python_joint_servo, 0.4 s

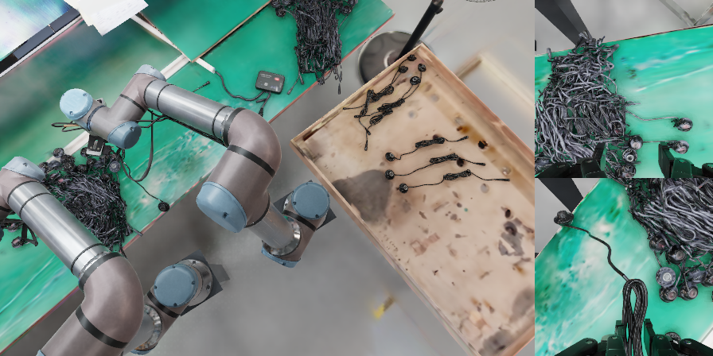R joints 118 -69 89 -110 -89 69, 485 175 312, -1 0 -100, 65 76 -1, 22. L joints 110 -90 102 -101 -89 20, 408 519 396, -1 0 -100, 0 100 0, 56. Camera -97 -16 1508, 19 -12 -97, -53 -85 0
right.servo_j([2.051, -1.202, 1.559, -1.920, -1.562, 1.202])
right.gripper.move(0.022)
left.servo_j([1.914, -1.571, 1.782, -1.768, -1.561, 0.351])
left.gripper.move(0.056)

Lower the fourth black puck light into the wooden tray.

right.servo_j([2.089, -1.391, 1.516, -1.693, -1.565, 1.237])
right.gripper.move(0.000)
